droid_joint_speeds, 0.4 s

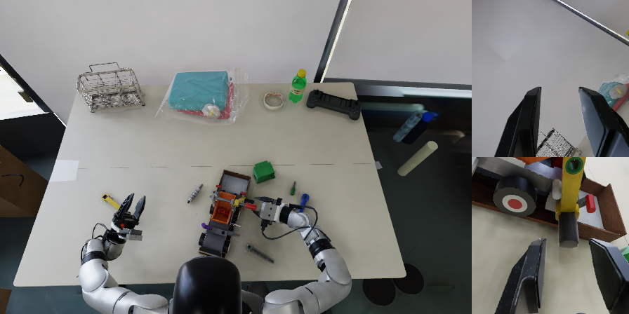R joints -32 -61 45 15 27 -19 34, 329 -119 50, 47 76 -45, 86 -28 44, 37. L joints -33 61 -44 54 37 -78 74, 314 235 173, 70 -50 51, 9 -65 -76, 33. Camera -5 -37 995, 48 -2 -88, -3 -100 1

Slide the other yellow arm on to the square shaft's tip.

[0.00, 0.00, 0.00, 0.00, 0.00, 0.00, 0.01, 0.54, 0.35, -0.01, -0.33, -0.52, -1.55, 0.24, -0.55, 0.59]
